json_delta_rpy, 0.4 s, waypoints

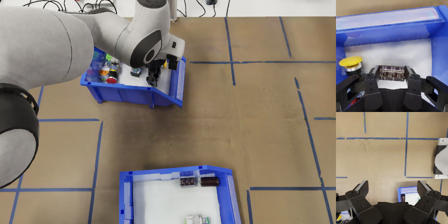R 325 -375 385, -3 0 -100, -100 0 3, 85. L 608 41 66, -1 2 -100, -97 22 2, 43. Camera 155 -1 794, 40 0 -92, -1 -100 0

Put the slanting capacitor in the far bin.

{"left": {"position": {"x": 1.4, "y": -8.2, "z": -6.0}, "rotation": {"roll": -1.5, "pitch": 0.0, "yaw": 1.5}, "grip": 0.04}}
